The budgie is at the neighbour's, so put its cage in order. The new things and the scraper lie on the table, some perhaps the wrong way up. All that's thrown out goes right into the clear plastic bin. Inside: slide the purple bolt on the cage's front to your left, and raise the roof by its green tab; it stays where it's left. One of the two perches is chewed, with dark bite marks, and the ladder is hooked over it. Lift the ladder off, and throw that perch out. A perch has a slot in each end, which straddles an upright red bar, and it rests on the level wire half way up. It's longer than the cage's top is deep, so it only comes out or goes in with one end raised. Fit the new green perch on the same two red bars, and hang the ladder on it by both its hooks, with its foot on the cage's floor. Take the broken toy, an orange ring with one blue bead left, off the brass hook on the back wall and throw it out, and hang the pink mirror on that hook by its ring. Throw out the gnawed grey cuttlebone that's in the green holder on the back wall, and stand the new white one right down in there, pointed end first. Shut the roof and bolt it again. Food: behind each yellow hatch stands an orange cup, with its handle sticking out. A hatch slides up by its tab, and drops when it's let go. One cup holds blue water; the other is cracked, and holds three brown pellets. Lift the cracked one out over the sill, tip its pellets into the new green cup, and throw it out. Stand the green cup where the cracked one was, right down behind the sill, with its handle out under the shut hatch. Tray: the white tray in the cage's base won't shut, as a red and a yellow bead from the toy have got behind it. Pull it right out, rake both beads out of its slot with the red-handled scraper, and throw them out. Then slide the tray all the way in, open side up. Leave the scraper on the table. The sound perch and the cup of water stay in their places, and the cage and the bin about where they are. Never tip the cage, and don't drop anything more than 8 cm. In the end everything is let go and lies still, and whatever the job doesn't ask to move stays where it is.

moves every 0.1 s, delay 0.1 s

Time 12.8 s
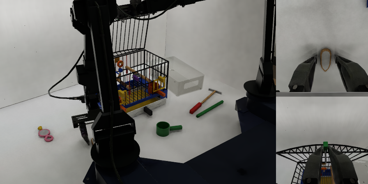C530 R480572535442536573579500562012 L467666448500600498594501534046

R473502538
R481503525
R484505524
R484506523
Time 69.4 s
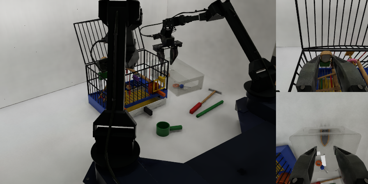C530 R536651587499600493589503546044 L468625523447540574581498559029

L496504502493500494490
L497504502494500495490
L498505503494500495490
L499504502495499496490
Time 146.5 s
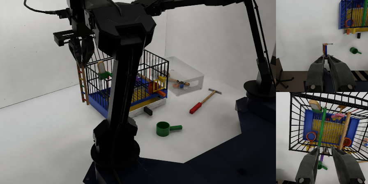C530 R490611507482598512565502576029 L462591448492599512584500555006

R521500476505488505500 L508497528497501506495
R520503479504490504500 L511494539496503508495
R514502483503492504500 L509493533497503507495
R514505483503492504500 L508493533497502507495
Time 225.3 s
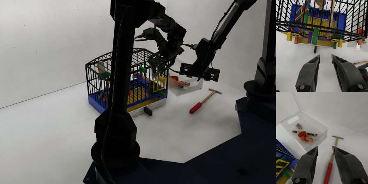C530 R564632518517554582596508475037 L523623495475589539572490568030

R496500502 L485521491510504511500
R496499502 L486528491511506512505
R498500502 L489530490509508513505
R499500502 L493531489508509512500
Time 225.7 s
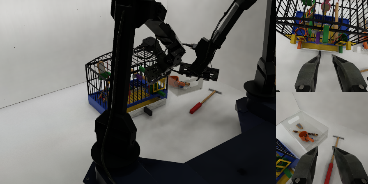C530 R563631518517554582596508475037 L518631492467580551575489566033

L495531489508508512500
L497533491509506514500
L500533494508504515500
L501526496506503513500
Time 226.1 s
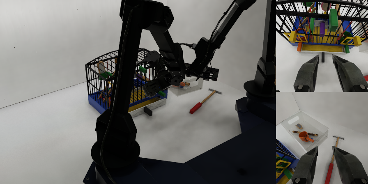C530 R563631518517554582596508474037 L516642490460568561579491561034

L499522498503502511500
L497519500502501508500
L498518501502500506500
L499515502502500505500
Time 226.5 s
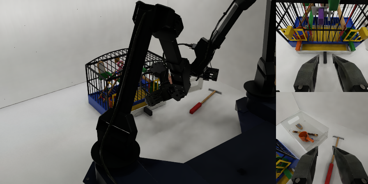C530 R563631518517554582596508474037 L516650489454560565580497559034

L501511503502501504500
L502510502502501503500
L501509503502500503500
L501509503502500503500
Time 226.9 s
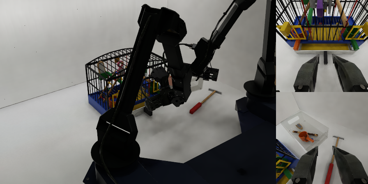C530 R563632518517554582596508474037 L515654490452557566581498559034

L500508503501500503500
L502506501
L501503500
hold
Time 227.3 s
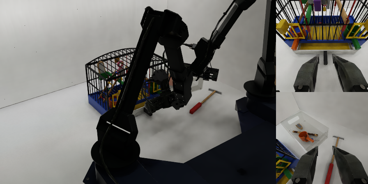C530 R563632518517554582596508474037 L515656491451556567581500559034

hold
hold
hold
hold
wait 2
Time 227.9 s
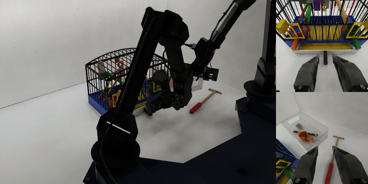C530 R563632518517554582596508475037 L516656491451555567581500559034

hold
L498508504
L495514506
L494517507
L493515507
L493512506
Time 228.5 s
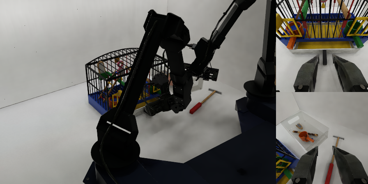C530 R563632518517554582596508475037 L515660492451555568581500558034

L494510505
L494508504
L494507504
L494507504
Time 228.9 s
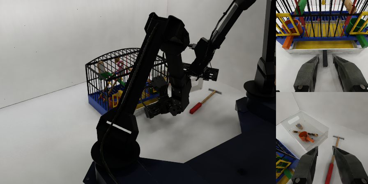C530 R563632518517554582596508475037 L514664494451555568581500558034

L494508504
L496505503
L496503502
L497501501
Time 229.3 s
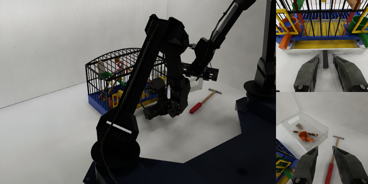C530 R563632518517554582596508475037 L513666495451555568581500558034

L497501500
L497500500
L497500500
L497500501500499499466
L498500500500499500466
L499499500501500500480
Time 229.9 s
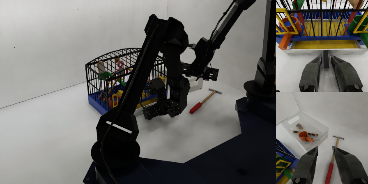C530 R563632518517554582596508475037 L513666495451555567581500559017

L500499500500500500490
L500500500500500500490
L500500499500500500490
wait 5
L508498488
L516495476
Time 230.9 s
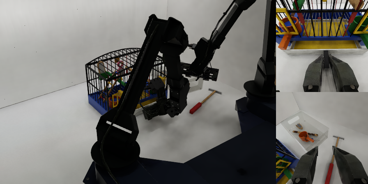C530 R563632518517554582596508475037 L513666495451555567581500559012

L524493466
L519493474
L518494474
L519495471
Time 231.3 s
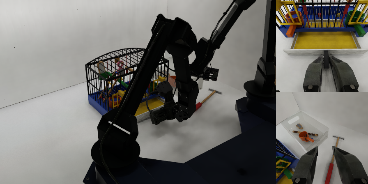C530 R563632518517554582596508475037 L520665485451555567580500560012

L524496466
L525497463
L524496464
L521496467
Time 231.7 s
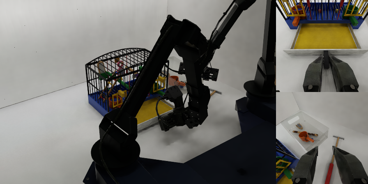C530 R563632518517554582596508475037 L529664473451555567580499559012

L521495473
L521494477501500499490
L512494481501501499490
L507494484500502500490
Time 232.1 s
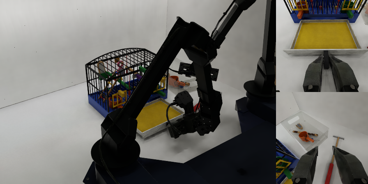C530 R563632518517554582596508475037 L534664465451555567580499559012

L500495486500503500490
L497495487500503500490
L497495489499504499490
L497496490499505499490
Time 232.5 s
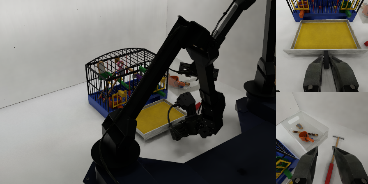C530 R563632518517554582596508475037 L535662461453556568582499558012

L495495488499505499490
L494495486499506499490
L492494483498506498490
L489495481498507498490
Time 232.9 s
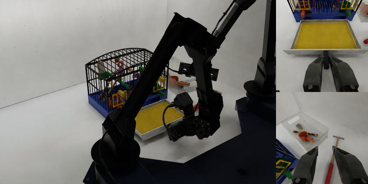C530 R563632518517554582596508475037 L533660457458557570584497553012

L484493475498506499490
L480491470498505500490
L477487467499499502490
L476483466500494503490
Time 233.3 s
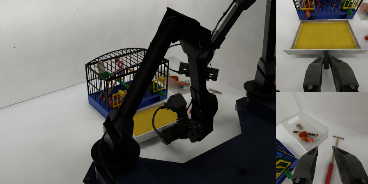C530 R563632518517554582596508475037 L528657448462559571587496549012

L481487476501494504490
L481483478501491505490
L480477477502488506490
L484481481501491505490
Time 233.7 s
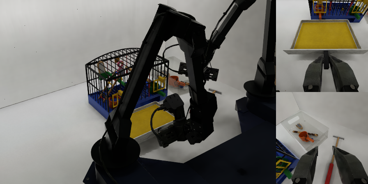C530 R563632518517554582596508475037 L522650439452557567580497560012

R497508488497505500500 L482481483500493504490
R492517476494509500500 L478477485500493504490
R489518474494509500500 L478478486500493503490
R486519469494510500500 L475479487500493502490
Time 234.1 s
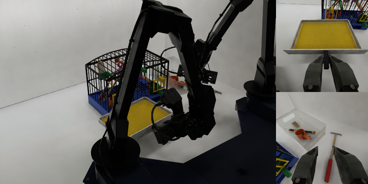C530 R562636513525558577594506466037 L517642435445555563574497567012

R486520466493512501500 L471479488499493501490
R487517470494511501500 L473483489499494502490
R487518470493511501500 L473487490498493502490
R486520468493513502500 L471488491498491503490
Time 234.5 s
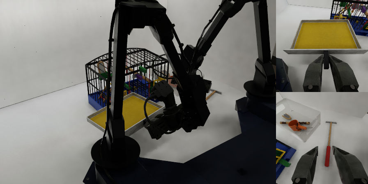C530 R559641504534563569588503454037 L511636432442556559569496572012

R487518470494510502500 L474490492498491503490
R492514479496507501500 L474492495499491503490
R494511486497504501500 L473492497499491504490
R497509493 L471493501500491505490
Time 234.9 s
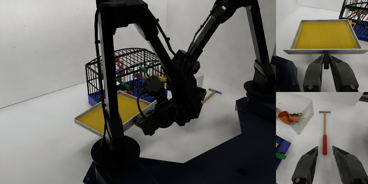C530 R556647497542568561582500443037 L503632431436557552561497579012

R499509496499501500500 L470493504500491505490
R498508498500500501500 L469494506499492504490
R496508499500500503500 L469495507499494502490
R495506500 L477498504499496503490
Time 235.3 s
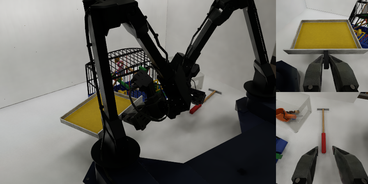C530 R556649496543569559581500442037 L493630433430556545552497585012

R496503500 L481500503497497500490
R498501500 L483500503496497499490
R498500500 L481500503496496498490
L485501502497497499490
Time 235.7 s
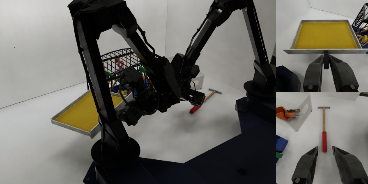C530 R556650496541569559581501442037 L487628435429558540547496588012

R498500500 L488502501496498498490
L490503500495498498490
L489503499495498497490
L490503499495498497490
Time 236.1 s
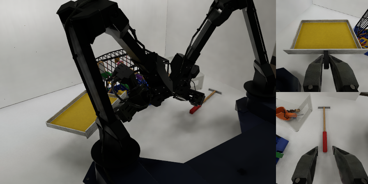C530 R555650496541569559581502442037 L483628436431563535543497590012

L490504498495497497490
L490504498496497498490
L494503498497499499490
L497503499
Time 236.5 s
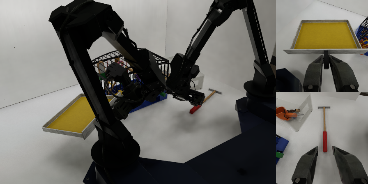C530 R555650496541569559581502442037 L480628436433568531539497592012

L498503499497501502490
L498503499497501502490
L498503498497501502490
L498503499497501502490
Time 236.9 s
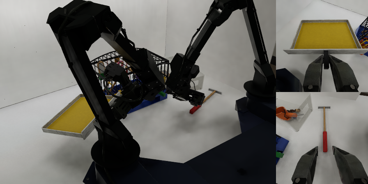C530 R555650496541569559581502442037 L480628436434568531540497592012

L498502499
L499502499
hold
hold
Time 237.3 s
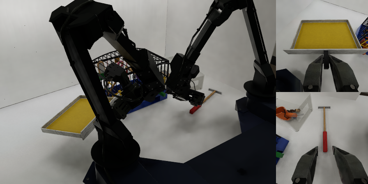C530 R555650496541569559581502442037 L480629435433568530540499592012

hold
hold
R501511501
R503520503
R505523504
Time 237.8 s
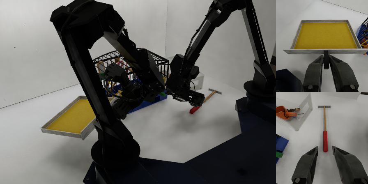C530 R555652496540570559582502442037 L480629435433568529540500592012

R506520505500501499500
R505513504
R506509504
R505508504
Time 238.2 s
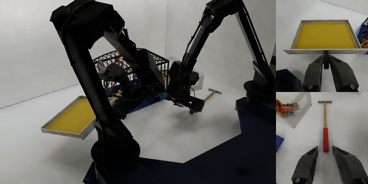C530 R556658497540570560582502443037 L480629435433568529540500592012

R506509505
R506509505
R505506504
R506506503
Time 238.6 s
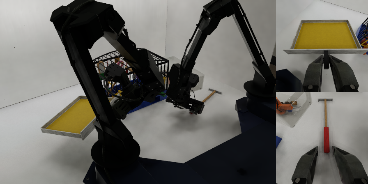C530 R556661498540570560582502442037 L480629435433568529540500592012

R507507504
R506507504
R506504503
R506501502
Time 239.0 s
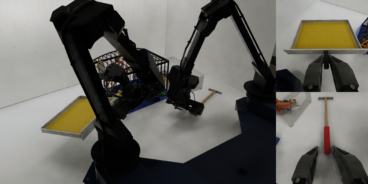C530 R557663498540570560582502443037 L480629435433568530540500592012

R505501501
R506501502
R505501501500502499462
R505500501500502499462
